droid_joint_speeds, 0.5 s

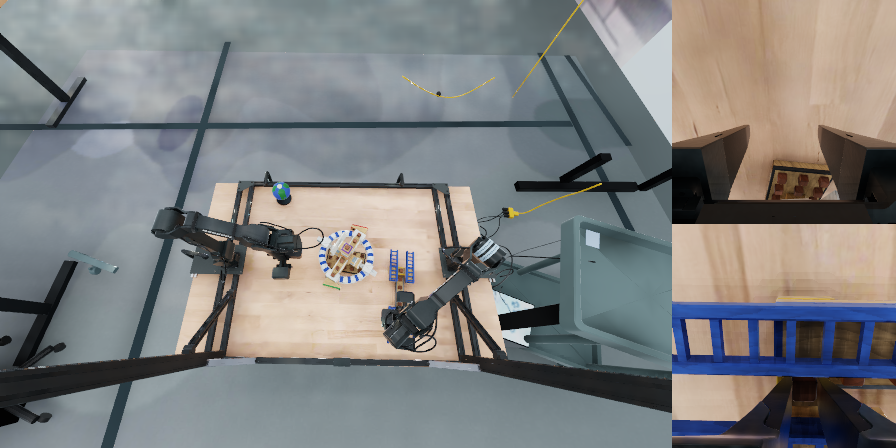R joints 42 109 71 -53 0 48, -224 -214 47, -1 -1 -100, 99 -10 -1, 13. L joints 0 76 42 -41 0 0, -4 205 75, 0 -26 -97, 100 -2 1, 55. Camera -290 22 1046, 41 1 -91, 2 -100 0

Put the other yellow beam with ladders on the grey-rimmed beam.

[-0.01, 0.00, 0.03, -0.03, -0.01, -0.01, 0.89, 0.00, 0.00, 0.00, 0.00, 0.00, 0.00, 0.31]
